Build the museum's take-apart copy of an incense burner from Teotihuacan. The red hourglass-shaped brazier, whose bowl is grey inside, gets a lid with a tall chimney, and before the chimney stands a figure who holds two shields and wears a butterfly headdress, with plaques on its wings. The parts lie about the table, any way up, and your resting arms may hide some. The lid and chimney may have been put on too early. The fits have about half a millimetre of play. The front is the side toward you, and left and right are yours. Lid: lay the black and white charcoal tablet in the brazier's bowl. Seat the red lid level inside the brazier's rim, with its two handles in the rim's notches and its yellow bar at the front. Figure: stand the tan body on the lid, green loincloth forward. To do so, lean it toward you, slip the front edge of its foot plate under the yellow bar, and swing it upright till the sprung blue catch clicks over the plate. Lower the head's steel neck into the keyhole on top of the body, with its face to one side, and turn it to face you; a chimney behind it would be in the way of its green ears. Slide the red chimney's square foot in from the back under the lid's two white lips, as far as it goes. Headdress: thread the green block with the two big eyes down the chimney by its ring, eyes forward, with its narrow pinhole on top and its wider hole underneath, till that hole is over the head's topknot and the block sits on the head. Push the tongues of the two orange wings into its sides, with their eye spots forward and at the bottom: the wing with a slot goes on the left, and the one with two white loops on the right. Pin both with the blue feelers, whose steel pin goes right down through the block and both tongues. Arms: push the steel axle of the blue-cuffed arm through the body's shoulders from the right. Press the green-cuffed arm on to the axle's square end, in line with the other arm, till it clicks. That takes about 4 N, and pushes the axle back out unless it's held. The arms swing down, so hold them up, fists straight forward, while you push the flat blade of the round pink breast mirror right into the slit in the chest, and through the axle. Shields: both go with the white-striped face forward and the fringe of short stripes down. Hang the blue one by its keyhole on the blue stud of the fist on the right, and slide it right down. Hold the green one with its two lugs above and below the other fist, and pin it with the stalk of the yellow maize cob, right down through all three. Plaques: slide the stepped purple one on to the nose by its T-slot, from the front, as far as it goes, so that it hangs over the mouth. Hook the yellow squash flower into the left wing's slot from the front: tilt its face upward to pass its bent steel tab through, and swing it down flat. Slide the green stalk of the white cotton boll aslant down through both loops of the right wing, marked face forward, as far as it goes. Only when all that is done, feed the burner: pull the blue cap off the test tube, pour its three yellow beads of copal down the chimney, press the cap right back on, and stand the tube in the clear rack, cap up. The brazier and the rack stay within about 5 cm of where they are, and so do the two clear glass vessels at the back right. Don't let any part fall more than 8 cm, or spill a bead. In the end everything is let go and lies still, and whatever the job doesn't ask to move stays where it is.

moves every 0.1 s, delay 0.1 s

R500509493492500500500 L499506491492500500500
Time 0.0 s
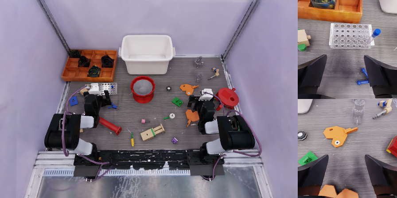C560 R577721378505521598600499495086 L427722386498533594600494505087

R500518486485500499500 L499511481484500501500
R501504483483500499500 L499489480483500501500
R501485486485500499500 L499459485487499500500
R498459494488500501500 L503436494487500500500
R496445500488500502500 L507432496483500500500
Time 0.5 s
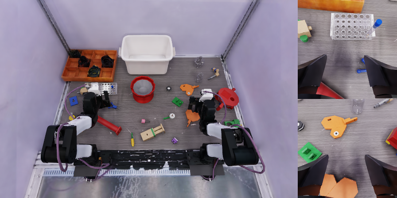C560 R577718374505533594600498495086 L426714382497544590600495505087

R491449498480500502500 L511443485474501500500
R487458494472499502500 L514453472468501500500
R484465484466498502500 L512456454465501501500
R485468474464499501500 L509456443463500502500
R487468459463499500500 L505454431465500503500
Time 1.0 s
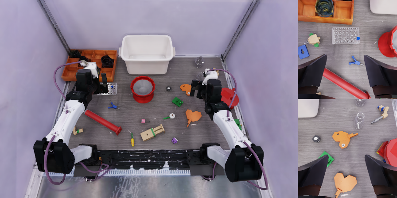C560 R573691378502549587600500497086 L431685380500563577600496503087

R488466448462500499500 L503452423466500504500
R492461437464500498500 L500453425473500504500
R496457430465501497500 L499453431479500503500
R498458434472500497500 L498465449487500502500
R500458441478500498500 L498473464492499501500
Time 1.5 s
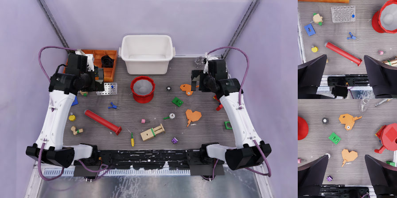C560 R568669364500574567600500500086 L434662360501579562600499500087

R500468458486500498500 L498488478494499501500
R500475471492500499500 L498495487496499501500
R500488482495500499500 L499498492497499501500
R501495488496501499500 L499497495
R501498493497501499500 L500496497
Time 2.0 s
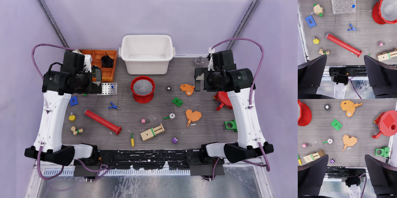C560 R567659355499580560600500501086 L433661355500582557600500500087

R500497496 L500495498
R500496498 L500494499
R500495498 L499496499
R500495499 L499498500
R500497499
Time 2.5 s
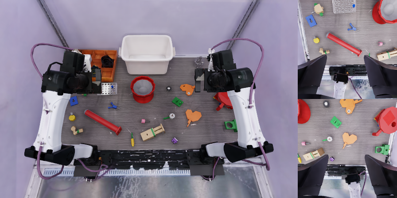C560 R567659354500581559600499501086 L433659355500582558600500501087

hold
hold
hold
hold
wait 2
R497500515504501500482
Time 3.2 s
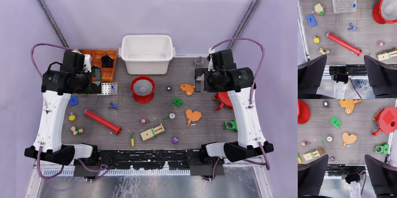C560 R567658354501581559600499500086 L433659355500582558600500501087

R494500530508503501482
R487509549511504501487
R481518563512505501500
R474533568511505501500
R471540570510505501500
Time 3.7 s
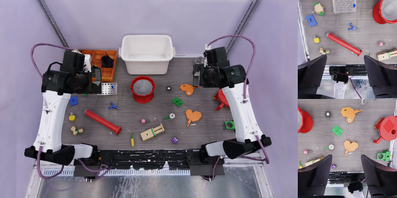C560 R562663367503577564600499498069 L433659355500582558600500501087

R469545566511505501500
R467545563512505502500
R466548557513505502500
R465549553513506503500
R465553547514506503500
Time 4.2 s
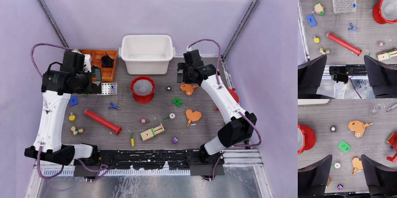C560 R550685386505573568600498495069 L433659355500582558600500501087

R464555542514506504500
R465558534514506504500
R465559528514506504500
R472563516509503502500
R478566507504500500500
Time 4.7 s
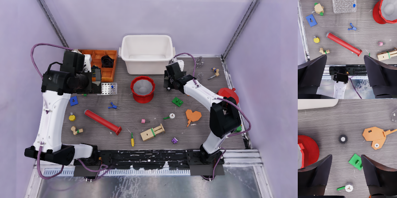C560 R536711394507568573600498492069 L433659355500582558600500501087

R493551508502501499500
R504537513501503499500
R507516513503504500500
R507505511503503501500
R506499508504503501500
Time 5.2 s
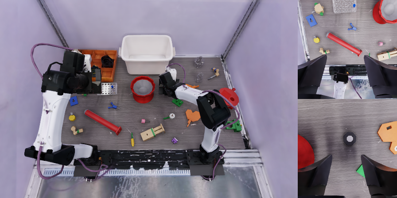C560 R533726395507570571600496493069 L433659355500582558600500501087

R507499506503503500500
R507500505503503500500
R508500505502503500500
R507501504
R507502502
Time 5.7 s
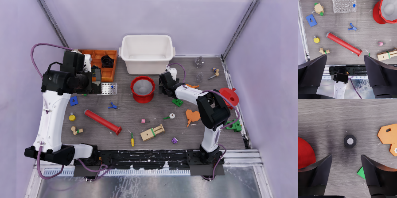C560 R533725397508568573600497492069 L433659355500582558600500501087

R504503499
R501504497
R501504496
R500503497
R499501498
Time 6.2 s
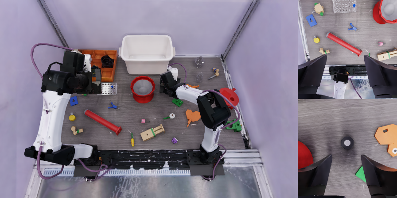C560 R535726397509568573599497490069 L433659355500582558600500501087

hold
hold
R500505506499499501490
R501511512499498502490
R501510512499498502492
R500510515499498502500
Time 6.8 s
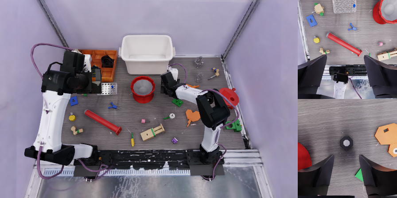C560 R536730398511569572599497489059 L433659355500582558600500501087

R496505517500497502500
R494503519501496503500
R493498518502496503500
R493495518503496503500
R492493518503496503500
